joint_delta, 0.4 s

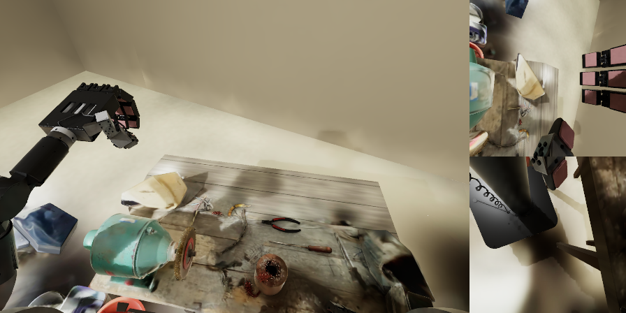R joints 62 -85 -143 -80 82 -74 -64, 139 -244 33, 64 57 -52, 27 -80 -54, 117, tips -37 84 167, 70 208 225, 67 236 200, 63 256 169. L joints 43 68 100 120 -15 -67 162, 603 298 439, 43 -84 -33, -82 -51 25, 65, tips -25 -97 159, -18 -165 176, -26 -185 150, -24 -204 122. Torso joints 125. Base. Camera 109 1 843, 71 0 -71, 0 -100 0

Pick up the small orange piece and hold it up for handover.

R492550485475497526506499t500500500m500500500r500500500 L500500500500500500500499t500500500i500500500m500500500r500500500 B500500500
